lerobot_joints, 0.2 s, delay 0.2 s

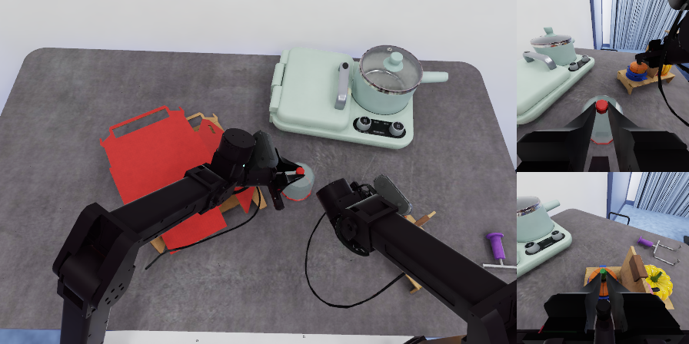R joints 26 87 52 -46 59 80, 307 -320 117, 43 -73 -53, -86 -51 0, 9. L joints -36 121 83 10 36 18, 396 -117 117, 22 -89 -40, -97 -24 0, 19. Camera 0 2 850, 48 -4 -88, -2 -100 3
{"right_j1.pos": 25.9, "right_j2.pos": 86.7, "right_j3.pos": 52.3, "right_j4.pos": -45.5, "right_j5.pos": 58.7, "right_j6.pos": 79.5, "right_grip.pos": 10, "left_j1.pos": -36.1, "left_j2.pos": 120.6, "left_j3.pos": 82.9, "left_j4.pos": 9.6, "left_j5.pos": 35.8, "left_j6.pos": 17.9, "left_grip.pos": 22}

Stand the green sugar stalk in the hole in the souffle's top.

{"right_j1.pos": 25.8, "right_j2.pos": 87.0, "right_j3.pos": 51.5, "right_j4.pos": -44.2, "right_j5.pos": 58.5, "right_j6.pos": 79.4, "right_grip.pos": 0, "left_j1.pos": -36.1, "left_j2.pos": 120.6, "left_j3.pos": 82.9, "left_j4.pos": 9.6, "left_j5.pos": 35.8, "left_j6.pos": 17.9, "left_grip.pos": 0}
